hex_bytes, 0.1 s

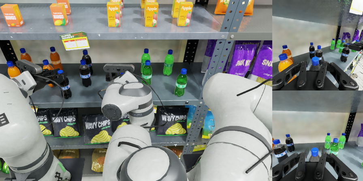R -54 534 780, 6 18 98, 100 0 -6, 49. L -350 535 765, 54 18 82, 83 -1 -55, 50. Camera 690, 1 64 77, 100 -2 0

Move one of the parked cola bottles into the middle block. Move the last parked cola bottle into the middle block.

8008008008008008007BD800800800800800800796
